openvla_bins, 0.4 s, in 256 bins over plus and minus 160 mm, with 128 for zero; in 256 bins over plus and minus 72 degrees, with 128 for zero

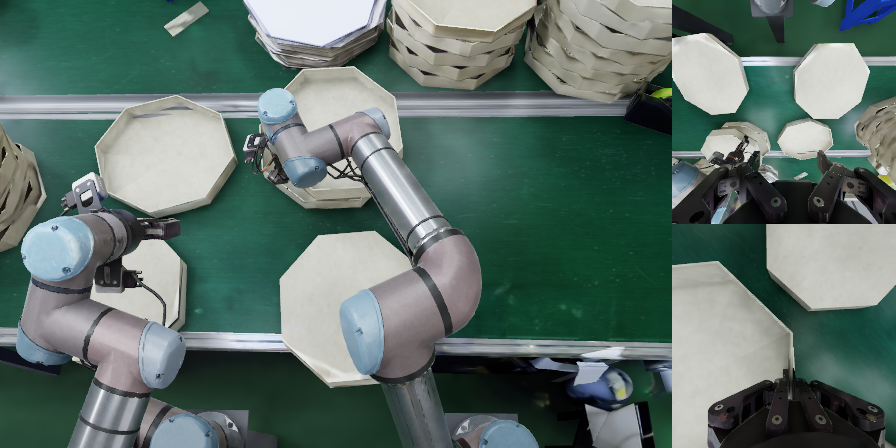R -104 -115 1359, 3 37 93, -68 69 -25, 4. L -340 -1 996, 4 -11 99, -100 -2 4, 88. Camera 1334, -2 -38 -93

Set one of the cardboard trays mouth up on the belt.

128 129 129 128 128 128 0 128 128 128 128 128 128 255
